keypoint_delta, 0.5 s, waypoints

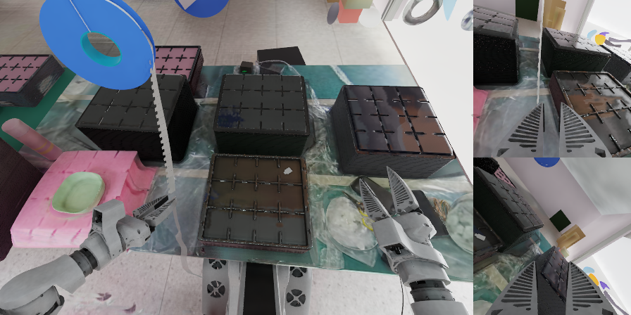R 335 504 234, 7 20 98, 63 -77 11, 58. L -241 609 222, 42 55 72, 91 -24 -35, 29. Camera 780, -4 85 52, 100 5 0

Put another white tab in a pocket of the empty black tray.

R500500500497503499503497501 L481528528504499498496497505
